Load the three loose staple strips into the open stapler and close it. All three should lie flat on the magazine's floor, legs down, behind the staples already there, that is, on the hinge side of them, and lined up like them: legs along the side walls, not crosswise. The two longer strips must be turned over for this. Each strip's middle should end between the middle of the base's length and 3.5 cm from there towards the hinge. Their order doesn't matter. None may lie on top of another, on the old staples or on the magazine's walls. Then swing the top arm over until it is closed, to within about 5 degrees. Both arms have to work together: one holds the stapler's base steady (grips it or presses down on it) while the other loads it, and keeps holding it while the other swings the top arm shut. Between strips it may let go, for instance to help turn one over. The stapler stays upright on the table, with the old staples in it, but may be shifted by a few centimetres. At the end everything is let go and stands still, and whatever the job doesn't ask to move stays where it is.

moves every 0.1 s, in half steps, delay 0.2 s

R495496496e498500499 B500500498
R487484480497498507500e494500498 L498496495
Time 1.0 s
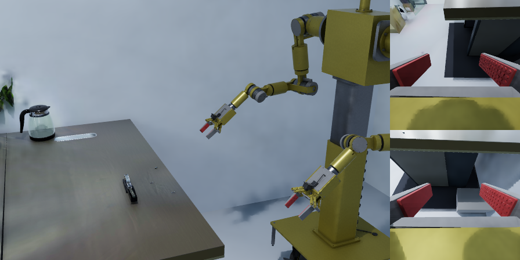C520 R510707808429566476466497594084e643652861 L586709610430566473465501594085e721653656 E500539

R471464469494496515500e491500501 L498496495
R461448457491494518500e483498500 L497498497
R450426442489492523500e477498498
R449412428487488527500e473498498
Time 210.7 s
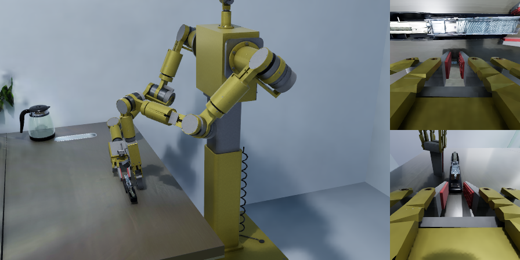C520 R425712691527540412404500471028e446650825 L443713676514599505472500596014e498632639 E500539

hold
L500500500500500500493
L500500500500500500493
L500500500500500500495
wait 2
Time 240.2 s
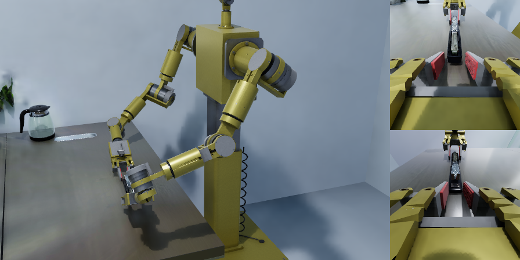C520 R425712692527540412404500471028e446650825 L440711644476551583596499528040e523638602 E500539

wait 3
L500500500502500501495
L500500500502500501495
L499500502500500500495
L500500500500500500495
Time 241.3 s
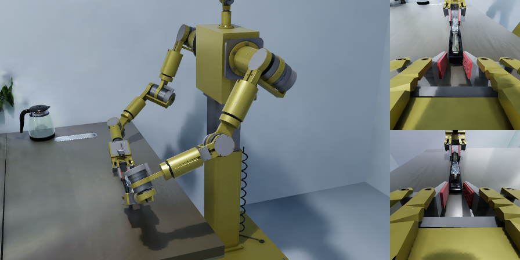C520 R425712692527540412404500471028e446650825 L439711644476551583596500528029e522637602 E500539

hold
L500500500500500500495
L500500500500500500495
L500502500500500500495
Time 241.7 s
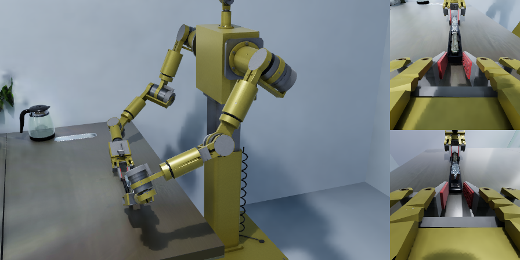C520 R425712692527540412404500471028e446650825 L439711644476551583596500528028e522637602 E500539

L500502500500500500495
L500500500500500500495
L500500500500500500495
L500500500500500500508
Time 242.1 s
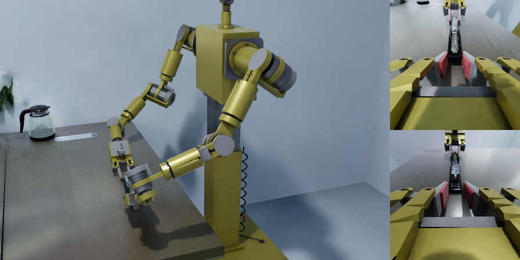C520 R425712692527540412404500471028e446650825 L439711644476550583596500528026e522637602 E500539

hold
hold
hold
L500484500484500496500
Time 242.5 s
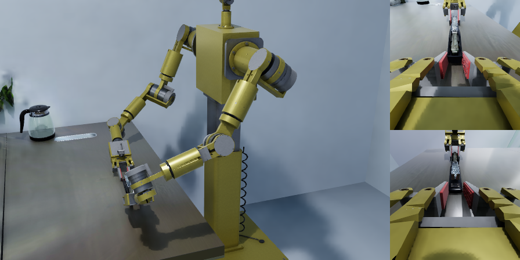C520 R425712692527540412404500471028e446650825 L439711644476550583596500528026e523638602 E500539

L500468500469500491500
L505468504465502491500
L503472503467502492500
L500474506467500492500
L499472508465502491500
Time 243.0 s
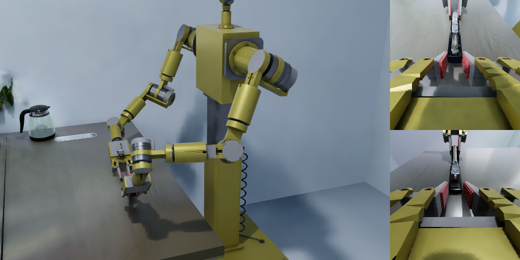C520 R425711692526540412404501472028e446650825 L439705644480568570596500528026e529641600 E500539

L498470512465502491500
L493468512465500491500
L494472515466502489500
L492470516467502492500
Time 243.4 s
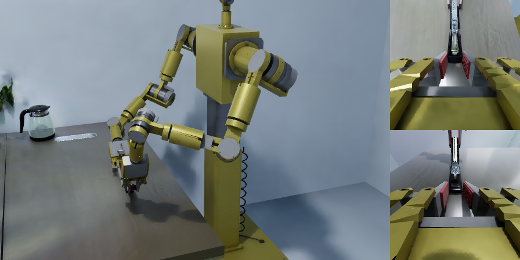C520 R425712692527540412404500471028e446650825 L439700645486586550596499529026e525638600 E500539

L492470523467502492500
L490468526465502491500
L485460548482500496500
L476452570
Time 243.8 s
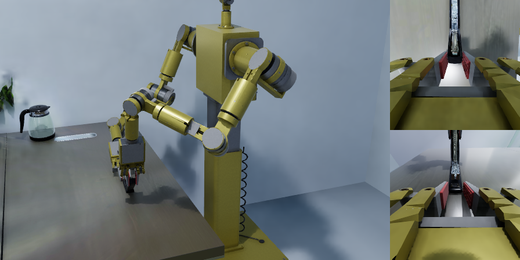C520 R425712692527540412404501471028e446650825 L438694648493596525596499529026e514632605 E500539

L484470556504502501500
L489486536506502502500
L492494527
L492496527504500501500
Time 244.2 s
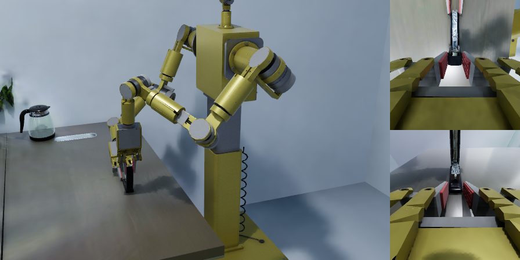C520 R425712692527540412404501471028e446650825 L435687659494597522596499528026e505628612 E500539

L492496529506500502500
L493494530
L494496521504500501500
L494502521
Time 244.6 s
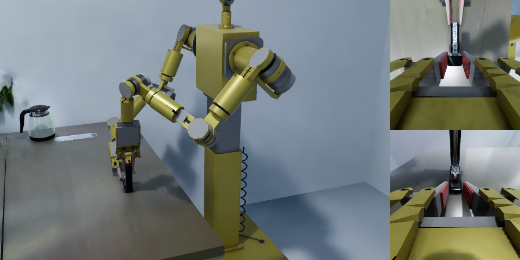C520 R425712692526540412404500471028e446650825 L433686665493597525596500528026e503628614 E500539

L495506526504500501500
L492504527506500502500
L493506525506500502500
L494506528
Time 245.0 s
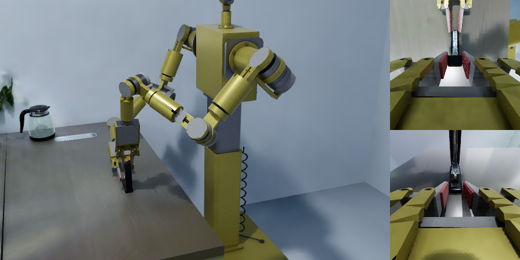C520 R424712692526540412404500472028e446650825 L431686670492596528596500528026e502628616 E500539

L493506530504500500500
L494506521
L496510518504500501500
L494514521504502501500
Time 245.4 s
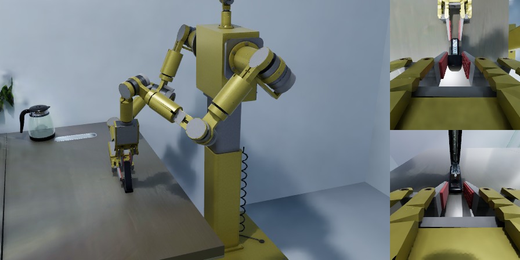C520 R424712692526540412404500472028e446650825 L429687675491595531596500528026e502630619 E500539

L495516524504500501500
L496516522506500502500
L495516519
L496516518504500500500
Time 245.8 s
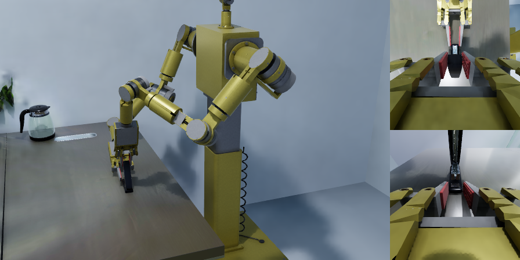C520 R424712692526540412404500472028e446650825 L428689679490594533596500528026e502631621 E500539

L496514518
L497514514
L498514510502500501500
L499514508504500501500
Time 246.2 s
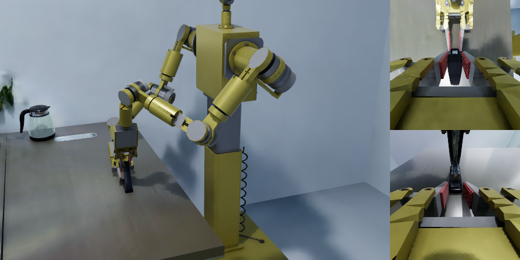C520 R424712692526540412404500472028e446650825 L427692684489593536596500528026e503633622 E500539

L500514506
L500512506
L500510506502500501500
L500510506
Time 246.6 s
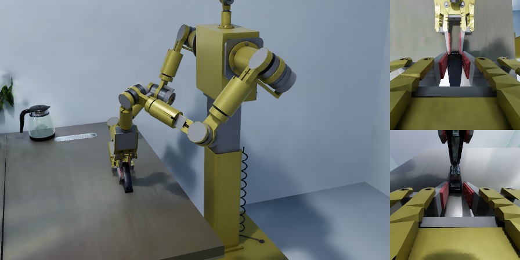C520 R424712692526540412404500472028e446650825 L426695686489592538596500528026e503634623 E500539

L500508506
L500508506502500501500
L500508504
L501506503
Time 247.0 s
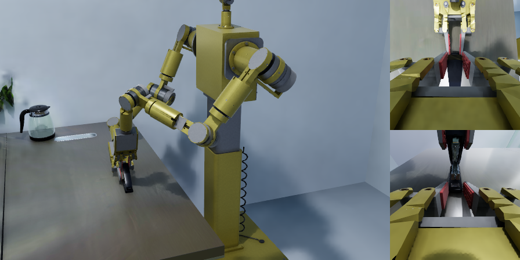C520 R424712692526540412404500472028e446650825 L426696687488591539596500528026e504635624 E500539

L499506502
L499506502503500499500
L501504503e501496492
L501506503
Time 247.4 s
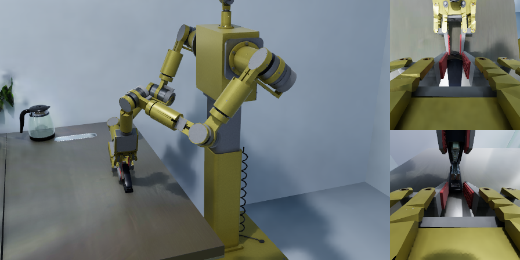C520 R424712692526540412404500471028e446650825 L426697688488591540596500528026e504636624 E500539

L499506502
L499504502
L501504503
L501506503
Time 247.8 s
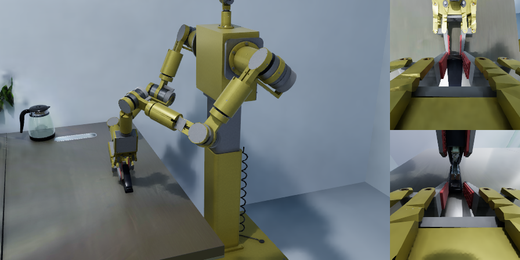C520 R424712692526540412404500472028e446650825 L426698688488591541596500528026e504635624 E500539

L499506504502500501500
L499506502
L501504503
L501504503
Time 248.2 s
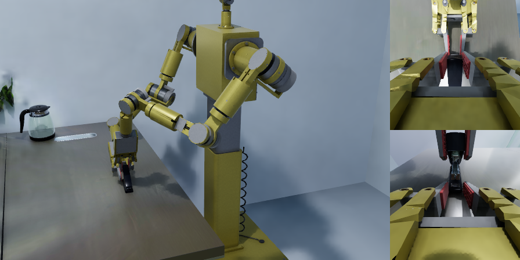C520 R424712692526540412404500472028e446650825 L425699689488590541596500528026e504636624 E500539

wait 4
L500502500
L499504502
L499506502
L499504502
L501504503
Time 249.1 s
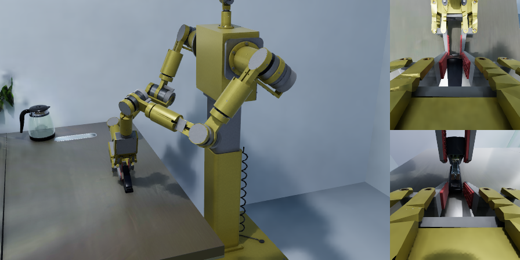C520 R425712692526540412404500472028e446650825 L425700690488590542596500528026e504636624 E500539

L501506503
L499506502
L500506500
L500504500
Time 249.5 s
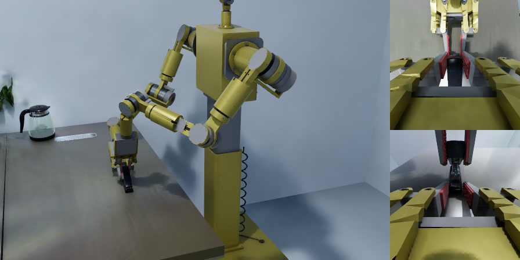C520 R425712692526540412404500472028e446650825 L425701690488590542596500528026e505636625 E500539

L499504502502500501500
L499506502
L499506502
L500504500
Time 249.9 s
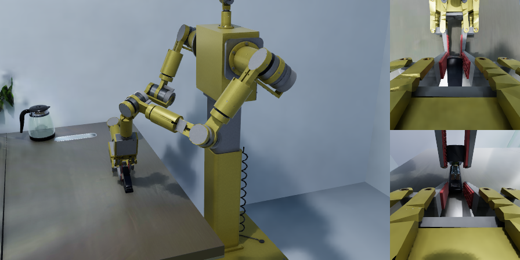C520 R425712692526540412404500471028e446650825 L425702690488590542596500528026e505637625 E500539

L502504501
L499504502
L499506502e498496493
L499506502e498496493
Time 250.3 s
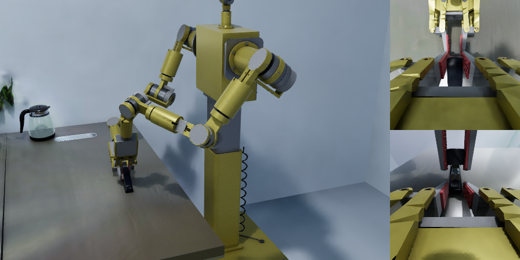C520 R425712692526540412404500471028e446650825 L425703691488590542596500528026e505637625 E500539

L501506498
L500504500
L500504500
L499506502
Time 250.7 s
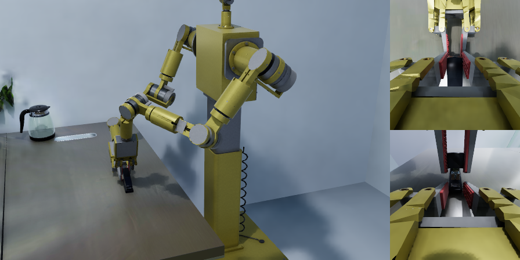C520 R425712692526540412404500471028e446650825 L425704691488590542596500528026e505636624 E500539

L499506502
L500506500
L500504500
L500504500
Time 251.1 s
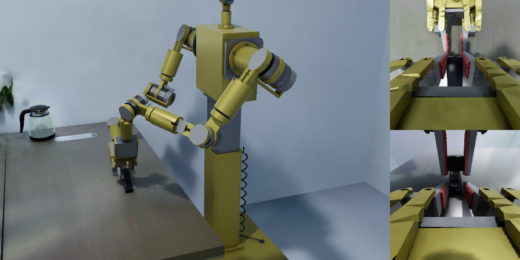C520 R425712692526540412404500471028e446650825 L425705691488590543596500528026e505637625 E500539

L500504500
L500506500
L499506502
L500506500
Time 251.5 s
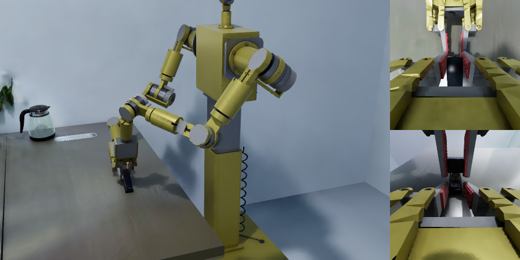C520 R425712692526540412404500471028e446650825 L425705691488590543596500528026e505637625 E500539

L500506500
L500500500
L500500500
hold
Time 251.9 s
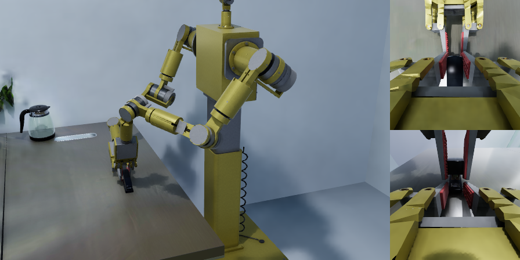C520 R425712692526540412404500471028e446650825 L425706691488590543596500528026e505637625 E500539

hold
R500500500500500500514 L500502500500500500517
R500500500500500500514 L500502500500500500517
R500500500500500500512 L500500500500500500513
hold
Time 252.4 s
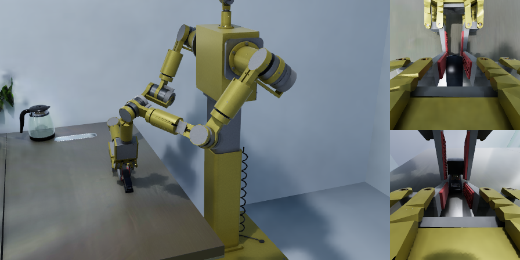C520 R425712692526540412404500471033e446650825 L425706691488590542596500528034e505637625 E500539

hold
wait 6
R497494509 L502490494
R494490517 L504480489
R492490521 L503476486
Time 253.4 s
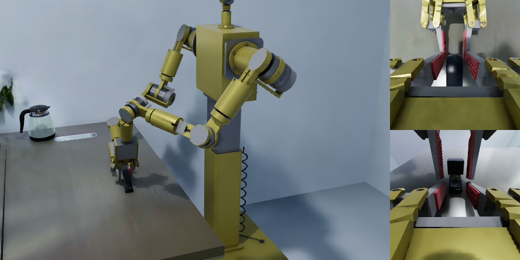C520 R425711692526540412404500471040e446650826 L425706691488590542596500528042e505637625 E500539

R494488521 L503476486
R494488521 L503476486
R495490519 L502478488
R494492517 L502480490
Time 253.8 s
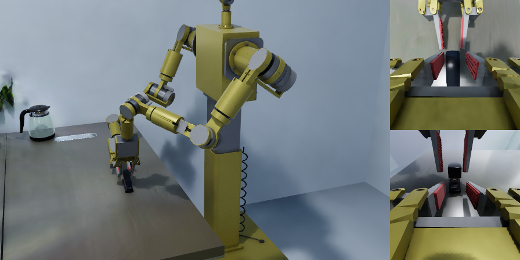C520 R424708695526540412404500472040e445650829 L427703689488590542596500527042e506637623 E500539

R496496511 L501488492
R492472529 L506462477
R486448548 L510430461
R489470534 L503452474
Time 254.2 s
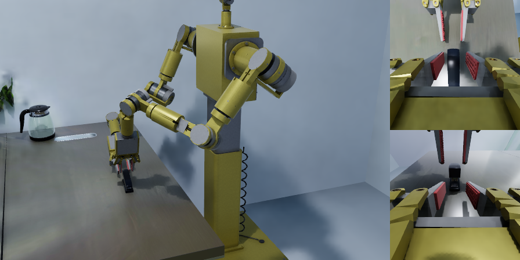C520 R423706698526540412404500471040e445650833 L427699686488590542596500527042e506635621 E500539

R496494511 L498488493
hold
hold
hold
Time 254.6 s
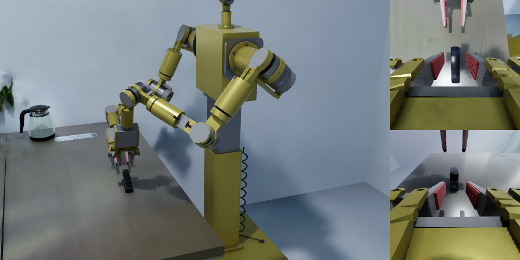C520 R420700705526540412404500472040e443649841 L428689681488590542596501528042e505632617 E500539

hold
hold
hold
hold
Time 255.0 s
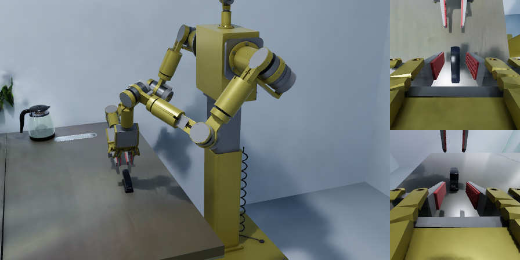C520 R420700705526540412404500472040e443649841 L428689681488590542596500528042e505632617 E500539

hold
hold
hold
hold
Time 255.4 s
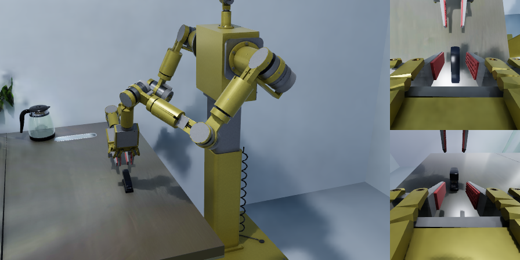C520 R420700705526540412404500472040e443649841 L428689681488590542596500528042e505632617 E500539

hold
hold
hold
hold
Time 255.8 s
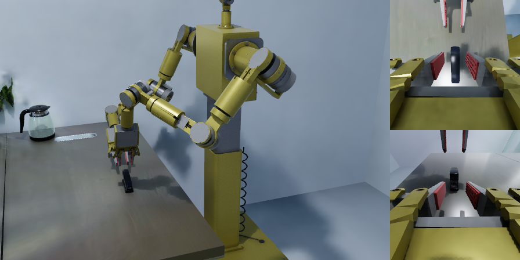C520 R420700705526540412404500472040e443649841 L428689681488590542596500528042e505632617 E500539

done
